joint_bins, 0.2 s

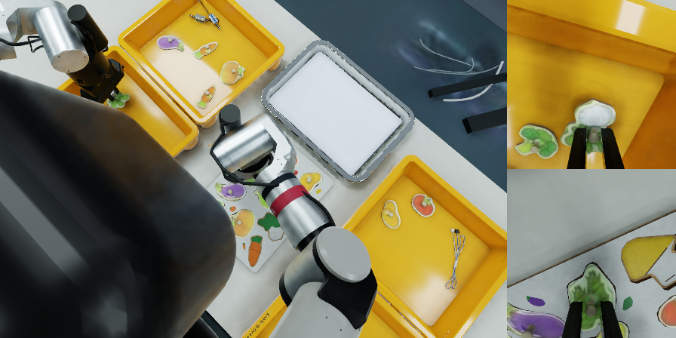R joints -79 -15 74 -69 -54 74 -80, 296 42 21, 0 0 -100, 90 -43 0, 12. L joints 3 71 -6 -105 60 63 -32, 194 434 44, 0 0 -100, 97 24 0, 10. Camera 175 -91 855, 16 15 -98, 69 -72 0

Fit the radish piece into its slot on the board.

128 125 127 122 128 131 132 93 133 141 132 101 130 136 133 0
